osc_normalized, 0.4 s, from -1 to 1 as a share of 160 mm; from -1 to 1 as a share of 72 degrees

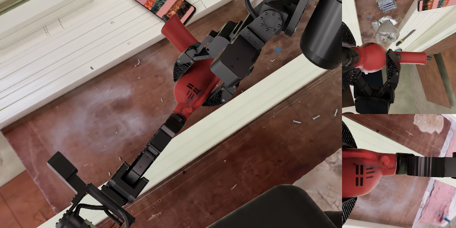R 331 -142 233, 5 59 -80, 93 26 25, 64. L 291 -61 255, 30 -94 -16, -10 -20 97, 31. Camera 157 33 1114, 17 -12 -98, -58 -81 0

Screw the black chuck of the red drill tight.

[0.000, 0.000, 0.000, 0.000, 0.000, 0.000, 0.55, -0.003, 0.003, 0.005, 0.109, -0.335, -0.060, 0.71]
